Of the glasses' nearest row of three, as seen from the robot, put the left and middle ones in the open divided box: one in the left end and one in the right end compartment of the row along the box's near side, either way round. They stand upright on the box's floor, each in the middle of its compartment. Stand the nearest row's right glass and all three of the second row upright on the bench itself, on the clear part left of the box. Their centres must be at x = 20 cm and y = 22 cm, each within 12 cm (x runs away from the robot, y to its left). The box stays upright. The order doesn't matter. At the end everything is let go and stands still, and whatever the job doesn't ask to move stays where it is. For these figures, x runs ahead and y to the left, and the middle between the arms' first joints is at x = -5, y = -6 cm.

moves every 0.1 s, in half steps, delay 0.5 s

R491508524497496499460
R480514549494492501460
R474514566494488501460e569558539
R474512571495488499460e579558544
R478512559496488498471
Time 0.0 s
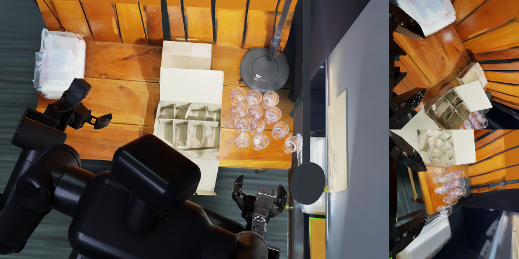C577 R554869297519561577597502474082e516796175 L430866355536582544577500437083e383810254

R474516559496488500481
R477518557493490500490
R480512558496490500500e543544558
R488506535497494499500e539522535
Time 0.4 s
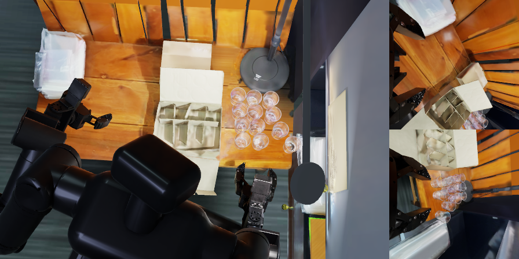C577 R550872306515565575598502479043e523804181 L430866355536582544577500437083e383810254

R494508526496496498500
R487510526496494500500
R488508528
R491506524498496501500
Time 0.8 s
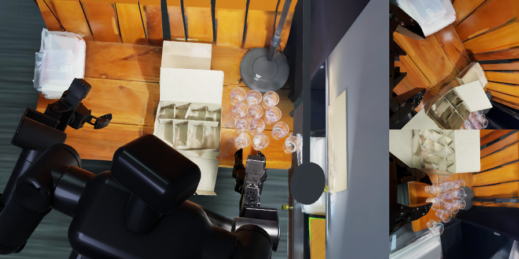C577 R545876318509567573599501487019e531814191 L430866355536582544577500437083e383810254

R492508518e522508522
R495506515498498501500e524506518
R498506513497496499500
R496504514
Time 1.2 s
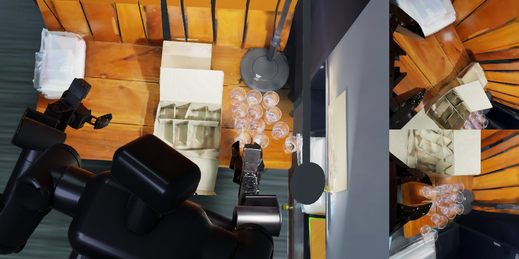C577 R543877324507569572600500491018e536818198 L430866355536582544577500437083e383810254

R495504512
R495506507497498499500
R498504504
hold
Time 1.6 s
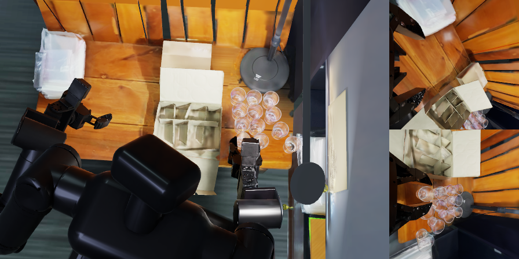C577 R542878327505570571600501493018e539820202 L430866355536582544577500437083e383810254

hold
hold
R496504500
R491508501
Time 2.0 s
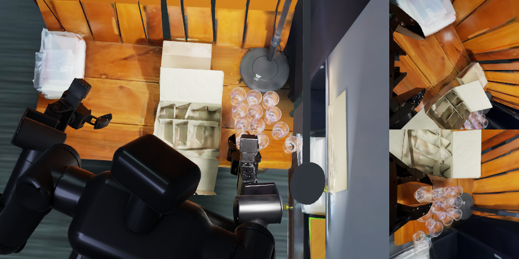C577 R541879329504571571600501494018e540821204 L430866355536582544577500437083e383810254

R488508500
R488508500
R488510500
R487512498e510498497
R490514499e514496496
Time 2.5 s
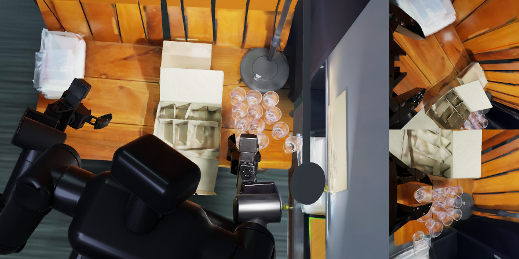C577 R540880329504571570600500494018e540821205 L430866355536582544577500437083e383810254

R495514499
R496514500
R497514499
R500516500
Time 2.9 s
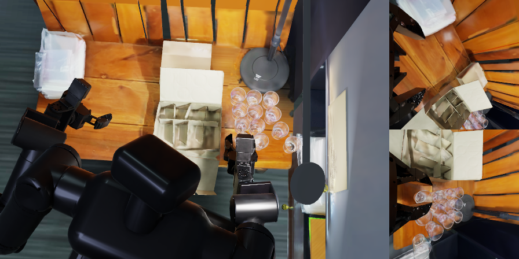C577 R538881329504571570600501494018e539822205 L430866355536582544577500437083e383810254

R502514499
R502514499
R499516498
R499516498e514498501
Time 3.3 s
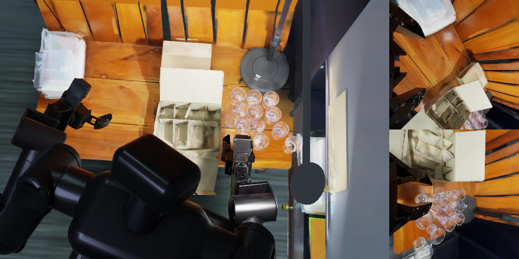C577 R537883329504571570600501494018e540821205 L430866355536582544577500437083e383810254

R499510498500500500482e514498501
R503504501502500499482
R500502500500500500489
R501504497
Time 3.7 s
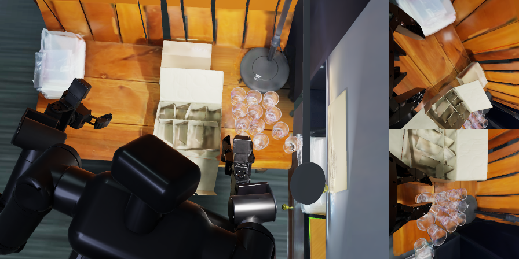C577 R537886330504571570600500494018e540821205 L430866355536582544577500437083e383810254

R500504496
R500504496
R500504496
R500504496
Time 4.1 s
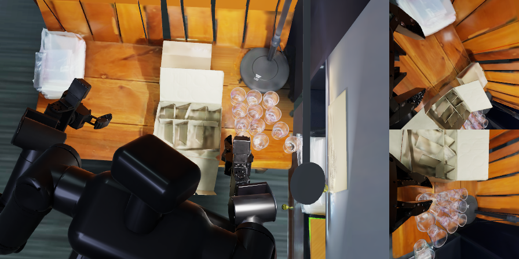C577 R537887330504570571600501494005e542821205 L430866355536582544577500437083e383810254

R500504496
R500504496
R500502496
R499502498
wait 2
R501472497
R501440497
R498404508
R495388512
R467414515507494500497
R446444518506488499497
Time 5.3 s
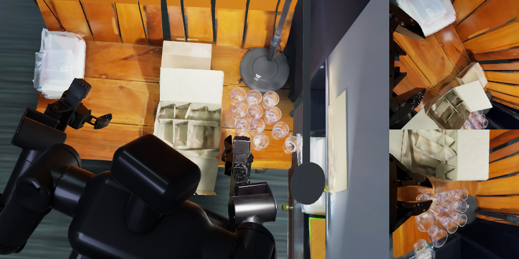C577 R537887329504571570600501494004e542821205 L430866355536582544577500437083e383810254

R437470511503486501497
R435476515503486501497
R431486512503486501497
R428490512503486501497e509506520
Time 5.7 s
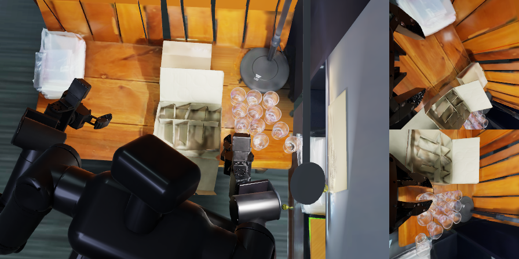C577 R535872328503572569600501495004e541822206 L430866355536582544577500437083e383810254

R430494511503486501497e510506522
R430494511504486500497
R430494511503486501497
R427494510503486501497
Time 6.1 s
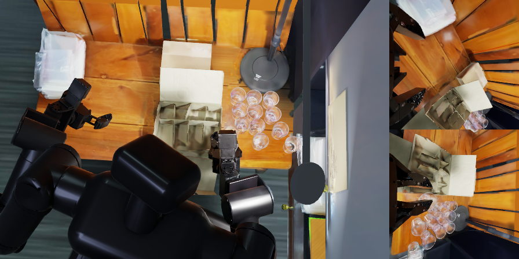C577 R522868329497572569600500504004e540823209 L430866355536582544577500437083e383810254

R428494512503486501497
R429494509501486502497
R430494511503486501497
R431494512503486501497
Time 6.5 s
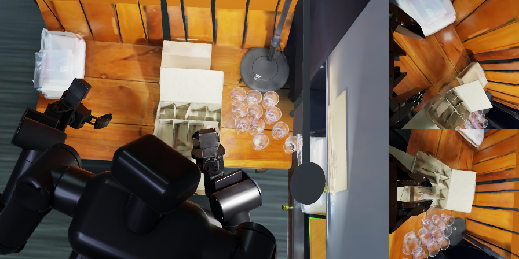C577 R508868330490571569599500514004e541825214 L430866355536582544577500437083e383810254

R433494509503488501497
R459494510502494499497e505504529
R465496507500494500497e510504529
R472494512504494500497
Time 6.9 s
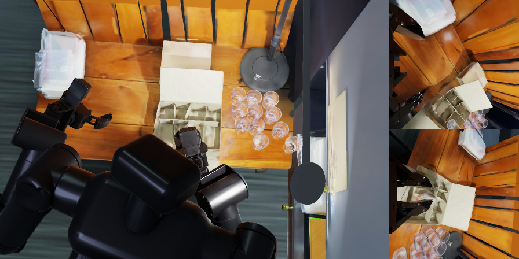C577 R494868331483571568597501524004e539827219 L430866355536582544577500437083e383810254

R468494509503494501497
R472494507501494502497
R479492508
R482494506503496501497
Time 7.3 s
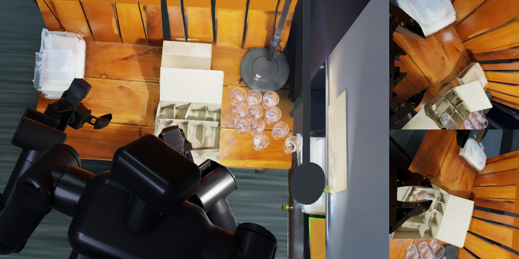C577 R483868331478572566595501531004e537828225 L430866355536582544577500437083e383810254

R482494506e511500519
R483494507e512500521
R488496507502498499497
R487496505
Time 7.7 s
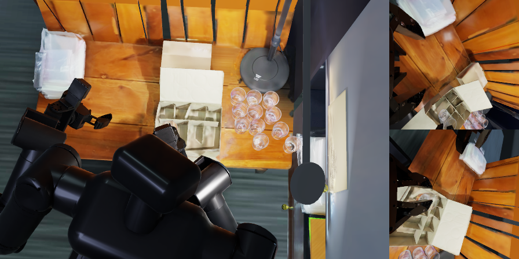C577 R477868332476571566594501534004e537828228 L430866355536582544577500437083e383810254

R492494507
R497494506
R499494505
R499494505
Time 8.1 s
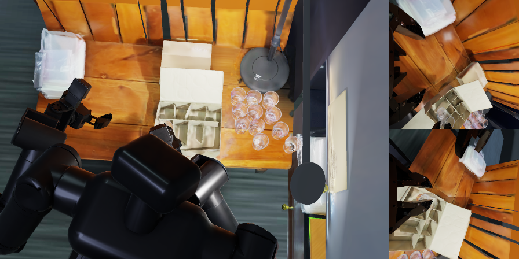C577 R474868332474571565593500536004e538828231 L430866355536582544577500437083e383810254

R499494505
R499494505
R499494505
R500494504
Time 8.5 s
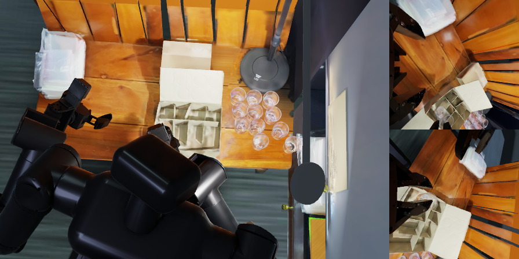C577 R473868332474571565593500537004e538829232 L430866355536582544577500437083e383810254

R499496503
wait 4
R500524507
R499550510
R503574501
R501578495
R501550495
R501532495
R498524501e516498507
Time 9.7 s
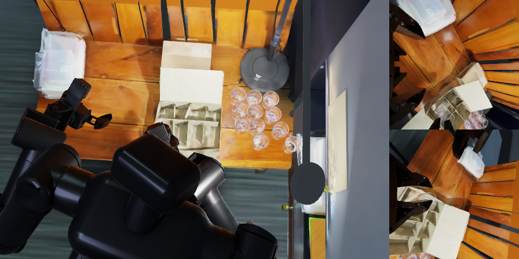C577 R472870334474570566593501536004e538829232 L430866355536582544577500437083e383810254

R501530497e516498507
R505530497
R503518498500498500514
R501510497500498500512
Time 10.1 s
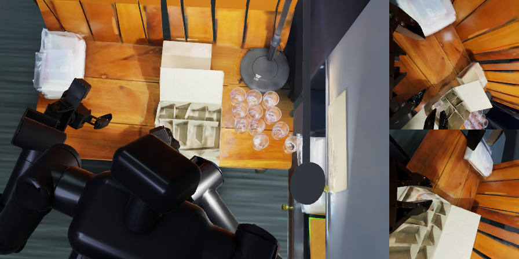C577 R472881334474571566593500536004e541828232 L430866355536582544577500437083e383810254

R502504499500500500509
R501504497
R502504496
R502504496
